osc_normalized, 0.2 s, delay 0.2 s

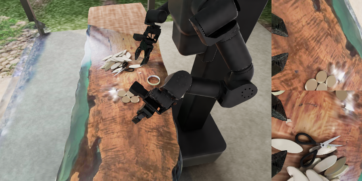R 180 -230 52, 43 14 -89, 30 -95 0, 70. L 279 252 113, 37 -31 -88, -64 -77 0, 40. Camera 371 778 917, -11 -65 -75, -99 17 0

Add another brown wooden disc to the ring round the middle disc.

[-0.032, -0.172, 0.002, -0.002, 0.003, -0.044, -0.49, 0.000, 0.000, 0.000, 0.000, 0.000, 0.000, 0.16]
